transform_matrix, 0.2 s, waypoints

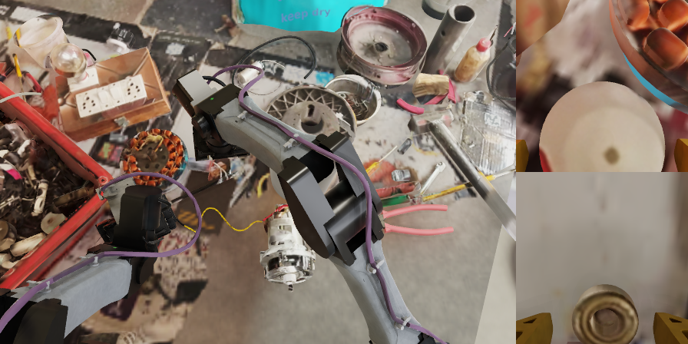R 431 59 20, 29 5 -96, 9 -100 -3, 54. L 297 232 13, 64 28 -71, 41 -91 1, 81. Camera -5 -9 784, 44 -1 -90, -5 -100 -2
right matrix: 0.953 0.088 0.288 0.431 0.076 -0.996 0.053 0.059 0.292 -0.029 -0.956 0.020; gripper: 0.054
left matrix: 0.649 0.407 0.642 0.297 0.294 -0.913 0.282 0.232 0.702 0.005 -0.712 0.013; gripper: 0.081

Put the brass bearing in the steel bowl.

right matrix: 0.954 0.085 0.287 0.432 0.073 -0.996 0.051 0.059 0.291 -0.028 -0.956 0.011; gripper: 0.053
left matrix: 0.658 0.391 0.643 0.303 0.276 -0.920 0.277 0.234 0.700 -0.005 -0.714 0.009; gripper: 0.080
